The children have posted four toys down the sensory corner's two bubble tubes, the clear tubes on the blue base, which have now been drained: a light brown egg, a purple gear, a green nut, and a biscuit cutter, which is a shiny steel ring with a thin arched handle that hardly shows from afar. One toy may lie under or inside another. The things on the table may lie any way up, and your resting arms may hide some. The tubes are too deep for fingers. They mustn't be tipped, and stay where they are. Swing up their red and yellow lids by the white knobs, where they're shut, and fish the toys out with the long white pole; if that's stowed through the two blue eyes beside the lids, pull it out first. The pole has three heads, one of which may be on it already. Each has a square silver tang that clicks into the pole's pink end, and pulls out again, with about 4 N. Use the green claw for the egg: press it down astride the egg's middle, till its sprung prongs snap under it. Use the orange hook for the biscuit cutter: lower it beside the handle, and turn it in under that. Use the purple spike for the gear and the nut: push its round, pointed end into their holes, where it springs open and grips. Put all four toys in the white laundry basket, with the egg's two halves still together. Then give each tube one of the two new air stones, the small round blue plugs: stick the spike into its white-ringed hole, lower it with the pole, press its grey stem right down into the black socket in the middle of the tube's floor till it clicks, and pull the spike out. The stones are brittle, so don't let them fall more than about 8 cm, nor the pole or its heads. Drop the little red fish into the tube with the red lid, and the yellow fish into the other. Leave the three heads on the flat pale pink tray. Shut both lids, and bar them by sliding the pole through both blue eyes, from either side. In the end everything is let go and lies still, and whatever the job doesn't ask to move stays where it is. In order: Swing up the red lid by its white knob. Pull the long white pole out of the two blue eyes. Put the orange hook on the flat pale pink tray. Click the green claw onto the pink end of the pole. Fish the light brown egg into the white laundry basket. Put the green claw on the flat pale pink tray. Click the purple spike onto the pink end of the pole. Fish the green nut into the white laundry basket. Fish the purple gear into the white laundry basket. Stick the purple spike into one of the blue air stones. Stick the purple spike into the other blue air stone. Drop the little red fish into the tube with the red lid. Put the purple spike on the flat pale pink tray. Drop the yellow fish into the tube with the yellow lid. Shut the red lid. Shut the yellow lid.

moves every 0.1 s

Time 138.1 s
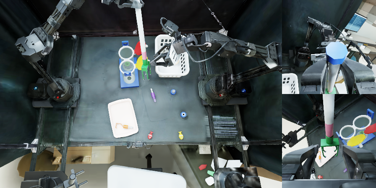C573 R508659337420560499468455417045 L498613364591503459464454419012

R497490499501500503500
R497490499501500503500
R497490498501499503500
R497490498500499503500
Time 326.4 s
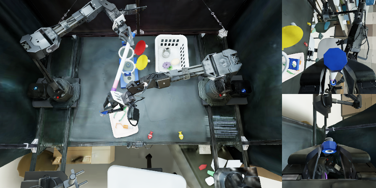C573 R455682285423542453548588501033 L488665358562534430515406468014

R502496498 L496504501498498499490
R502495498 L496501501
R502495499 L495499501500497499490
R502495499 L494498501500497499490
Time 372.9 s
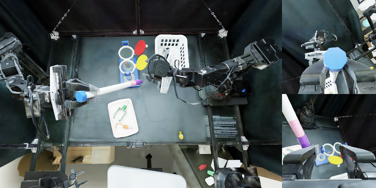C573 R499648323422548540478538410043 L468612285600502493493556417014

R513503458509488502500 L500498502
R510506462508489502500 L500498502
R508506468507490501500 L500498502
R507506474506492501500 L500498502
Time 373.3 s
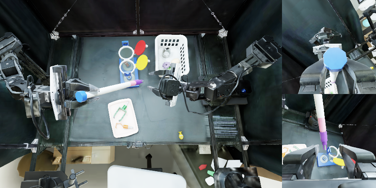C573 R504649309415542532490547412043 L468612285600502493493556417014

R504505483504495501500 L500498502
R497507492503497500500 L500498502
R492508498 L500498502
R490509500 L500498502
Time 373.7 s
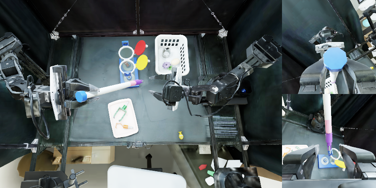C573 R504649306413541529493549413043 L468612285600502493493556417014

R490511501 L500498502
R490513500502499499500 L500498502
R491512499 L500498502
R491512500 L500498502
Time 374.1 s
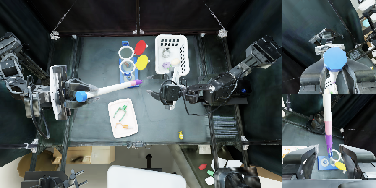C573 R501650306413540528494549413043 L468612285600502493493556417014

R491513500502500498500 L500498502
R491513500 L500498502
R494512499 L500497502
R496510499 L500498502
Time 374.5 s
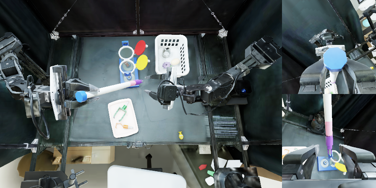C573 R500651307413540529494549413043 L468612285600502493493556417014

R497510498 L500497503
R496509499 L500498502
R496509499 L500498502
R498507499 L500498502
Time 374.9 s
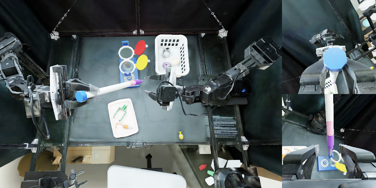C573 R499651306413540529494550413043 L468612285600502493493556417014

R498506500 L500498502
R498506500 L500498502
R499505500 L500498502
R498506500 L500498501
R499504499 L500499501
R499504500 L500499501
R498505499 L500498501
R498506500
R499506499
R499504500
R499504500
R499505499
R499504500
R499504499
R498505499
R498505499
R499504500
R499504499
R499505500
R499504500
R498506500
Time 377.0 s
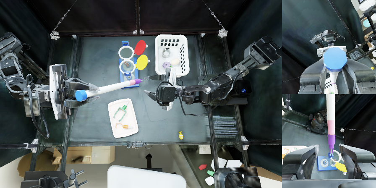C573 R499652306413540529494550414043 L468611285600501493494556417014

R499504500
R499503500
R499502499
R499502499
R499502499
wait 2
R491502506501499502500
R482503511501498503500
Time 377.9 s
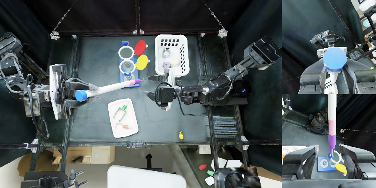C573 R497653307412539528495551414043 L468611285600501493494556417014

R477504514501499503500
R477506512501499503500
R481505507
R483504504
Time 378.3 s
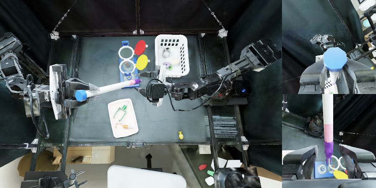C573 R490654311411536528494552415043 L468611285600501493494556417014

R489502502500500500460
R495498501499500501460
R499494499499500501471
R499494498499499501481
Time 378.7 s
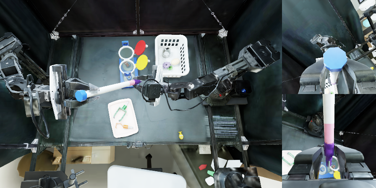C573 R488657311412537529494552415020 L468611285600501493494556417014

R499494498499500501481
R499494498499499501481
R503499500
R507504503
R510508505
R512511507
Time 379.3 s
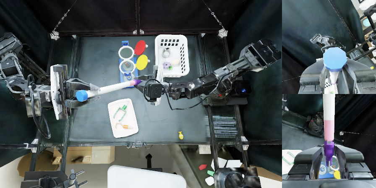C573 R489658312411536528495552415020 L468612285600502494494556417014

R513512508 L498498500
R512512509 L498498501
R510507506 L498499500
R508504505 L499499500
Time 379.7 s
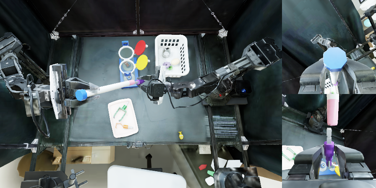C573 R492664314412537528495552415020 L468611286600501494494556417014

R508501505
R507501505
R507500504
R506499505
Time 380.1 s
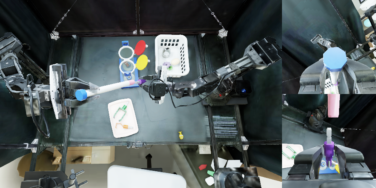C573 R494667316412537528495552415020 L468611286600501494494556418014

R506499504 L500502499
R506500504
R506500504
R505498503
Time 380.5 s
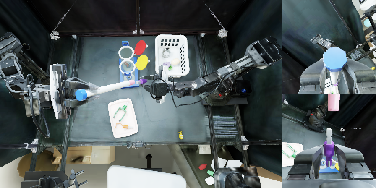C573 R495668317411537528495552415020 L468611286600501494494556417014

R503496501
R503495502
R502495502
R502495502
R502494501
R502495501
R502495501
R503495502
R502495501
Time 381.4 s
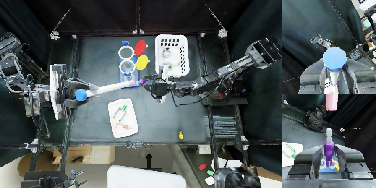C573 R495668317411537528495552415019 L468611285600501494494556417014

R502496501
R501497501
R502496501
R502497501
R501497501
R502496501
R501497501
R501497500
R501497501
R501497501
R501497501
R502498500
R501497501
R501498501
R501497501
R501498500
R501497500
R501498500
R501498500
R501498500
R499506497501497497490 L498515499504498502490
R496516493502493493490 L496529497508497504490
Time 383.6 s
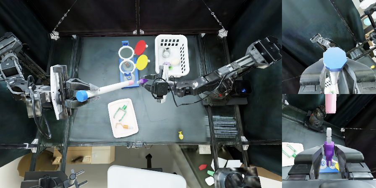C573 R495668316411538526497552415020 L468614285600503495494558419014

R494523492503491491490 L494539495512496506490
R494521494502493493490 L495528497509497504490
R493524493503492491490 L495528499510496505490
R491527490504490488490 L494533500512495506490
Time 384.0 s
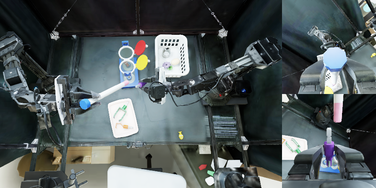C573 R494673314412543520509555417020 L466624284600509499493566425014

R491525491503490489490 L495532499513495506490
R490524489502490489490 L495535498515495506490
R489524488503489489490 L494538499516494507490
R489521489502490490490 L495533499514495506490
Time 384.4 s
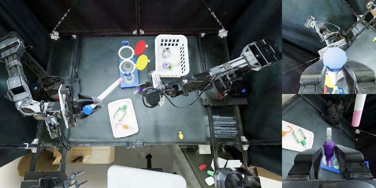C573 R492683311418556511530558424019 L463638283598518508491577437014

R490521490501490490490 L495534499515495506490
R489523488502489489490 L494537500516494507490
R490520489501491491490 L495532499514495506490
R491522489501490490490 L494533500514495506490
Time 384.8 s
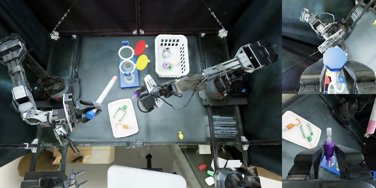C573 R490691308425566503547557432020 L461650283596524517487585449014

R491525489502489489490 L494537500516494507490
R491522490501491490490 L494532500514495506490
R491521489501491490490 L494534500514495506490
R491522489502489490490 L493536501515495507490
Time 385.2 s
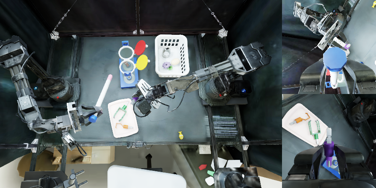C573 R488700305434575497562552442019 L459662283592529526483591462014

R492520490502491491490 L494533500514495506490
R492521490502490490490 L493534500514495506490
R491523489502489489490 L492537501516494507490
R493521490501491490490 L493532501514495506490
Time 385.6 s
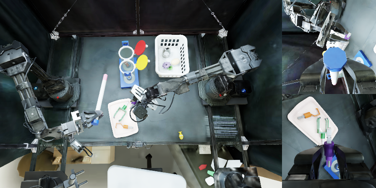C573 R486708302445583494576546454019 L456675282588531536476594477014

R492521490501491490490 L493532501514495507490
R492523489502489489490 L493535502515494507490
R493519490502490491490 L494531502514495506490
R494519489502489490490 L493531501515494506490
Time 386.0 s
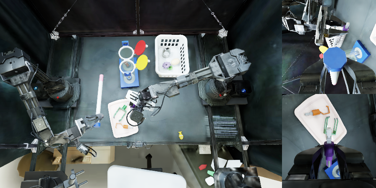C573 R485716299457590492586538465020 L454686282583532546469595490014

R492522488503488489490 L493535500516494507490
R493519490502490490490 L494529501514495506490
R494520489502489489490 L496515502508497503490
R493524486502487488490 L499504503503498501490
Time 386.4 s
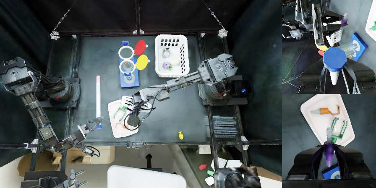C573 R483723297469595492593528477020 L453695281579531554464593500014

R494530484503485485490 L499500502
R494530482504484485490 L499499502
R494531483503484485490 L500499502
R495529482503484486490 L500498502
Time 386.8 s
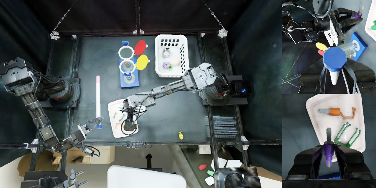C573 R481735294489599495599511495019 L453695282578531554463593500014

R496519485501488491490 L500498503
R498515488500493496490 L500498503
R499514490499496499490 L500498502
R499514492499497499490 L500498503
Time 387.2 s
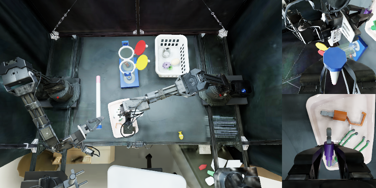C573 R480744292498600497600502504020 L453695282578531554463593500014

R500512492499497500490 L500498502
R500509492498497500490 L500498502
R500507493498497500490 L500498503
R503508494499497499490 L500498502
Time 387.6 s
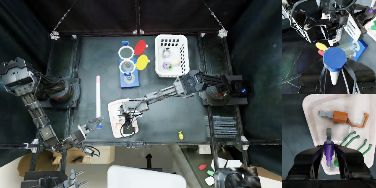C573 R479748292498600497600502504020 L453695282578531554463593500014

R503507494499497499490 L500498502
R503506494 L499498502
R504507494 L500498502
R503507494 L500498503
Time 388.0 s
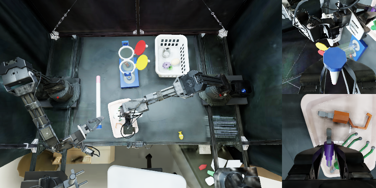C573 R479750292498600497600502505019 L453695282578531554463593500014

R503504494 L500498502
R504502494 L500498502
R504501495499498500514 L500498502
R503500494499498500509 L500498502
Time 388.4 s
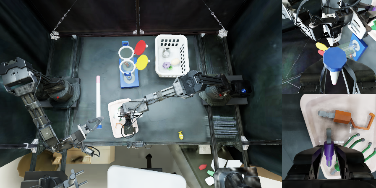C573 R480752292498600497600502505024 L453695282578531554463593500014

R503499494499498500507 L500498502
R502497493 L500498502
R502497493 L500498502
R502497494
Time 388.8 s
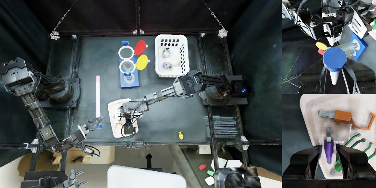C573 R480752292498600497600502505028 L452695282578530555463593501014

R502497493
R503497493
R503497493
R502496493
R502497494
R502496493
R502496494
R502496493
R502496494
R502496494
R502496494
R501497495
R501496497
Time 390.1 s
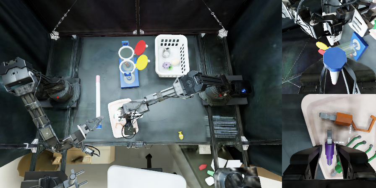C573 R480752291498600497600502506028 L452695282578530555463593501014

R501497498
R501497497
R500496498
R500496498
R500496497
R500496498
R500496498
R500496498
R500496498
R499495498
R500496497
R500496497
R500496498
R500496497
R500496498
R499495498
R500496497
R500495497
R500496497
R498481499
R496466501
R504457496498499501526
R513453491497499502526
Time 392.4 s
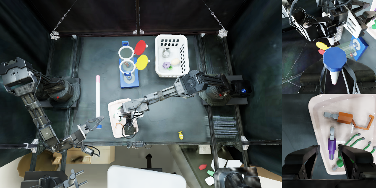C573 R481747291501600498600499507039 L452695282578530555463593501014

R525465486497498503514
R535480483497498502500
R537490481497498501500
R538493482497498501500
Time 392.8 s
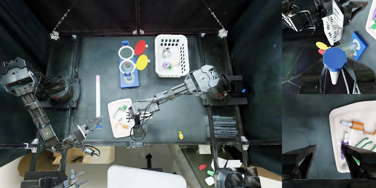C573 R494740287500600495600500509053 L452695282578530555463593501014

R538495483497499501500
R537495483497499501500
R538495483497499501500
R539496482497499501500
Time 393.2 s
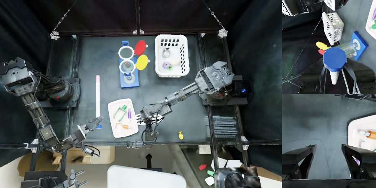C573 R507740282500600493599500511053 L452695282578530555463593501014

R539497483497499501500
R539498483497499500500
R539498483497499500500
R538499484497499500500
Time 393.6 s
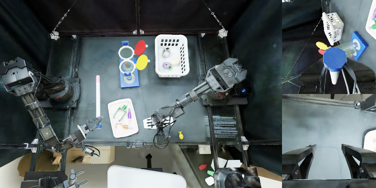C573 R521740277500600490599501513053 L452695282578530555463593501014

R539500483497498500500
R541501484497498500500
R540501484497499500500
R540502484497499500500
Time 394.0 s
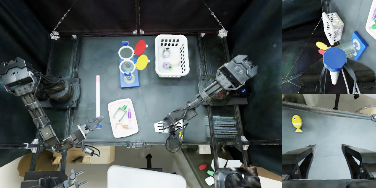C573 R534741272500599487599501515053 L452695282578530555463593501014

R540503484497499499500
R536502485
R526502490
R521501492498499500500
